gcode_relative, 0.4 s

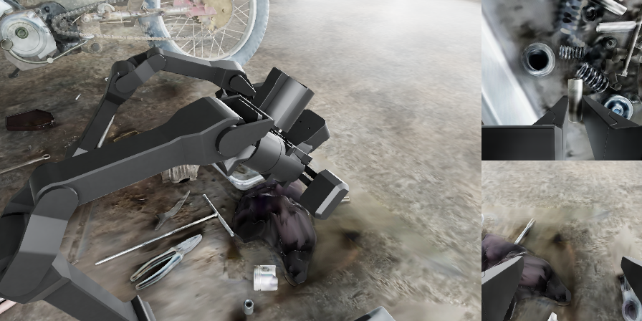R 356 -241 279, 75 2 -67, 2 -100 -1, 86. L 427 165 63, 7 16 -98, 94 -34 2, 9. Camera 18 -579 673, 40 69 -61, 87 -50 0

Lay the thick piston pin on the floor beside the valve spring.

T1 G91 G1 X0.0 Y0.0 Z0.0 A0.0 B0.0 C0.0 S86.0
T2 G91 G1 X-2.6 Y69.6 Z33.3 A-0.3 B0.3 C-4.4 S3.1
